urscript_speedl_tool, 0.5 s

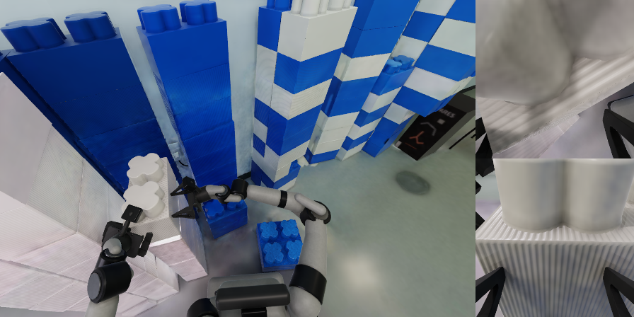R -255 628 338, -95 14 -28, -28 1 96, 90. L -360 626 238, -8 76 64, 94 28 -22, 90. Camera 1546, -2 75 67, 100 3 0

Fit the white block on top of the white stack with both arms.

speedl(in_tool([-0.033, 0.002, 0.003, 0.01, 0.00, 0.00]), a=5) # right
rq_move(1) # right
speedl(in_tool([-0.017, 0.009, 0.025, 0.00, 0.01, 0.00]), a=5) # left
rq_move(2) # left
